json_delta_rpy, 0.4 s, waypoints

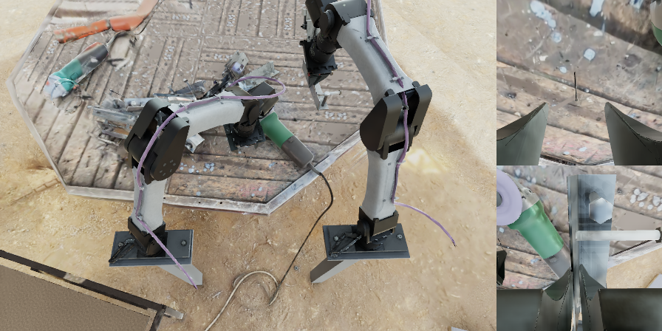R 404 -161 217, 33 11 -94, 15 -99 -6, 5. L 291 34 55, 30 8 -95, 26 -96 0, 57. Camera -198 24 862, 46 0 -89, -3 -100 -2

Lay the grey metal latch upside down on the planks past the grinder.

{"right": {"position": {"x": 29.4, "y": -37.8, "z": -55.5}, "rotation": {"roll": -16.6, "pitch": -1.7, "yaw": 0.8}, "grip": 0.00}, "left": {"position": {"x": 4.9, "y": 0.7, "z": 0.8}, "rotation": {"roll": 1.2, "pitch": -1.4, "yaw": 1.4}}}
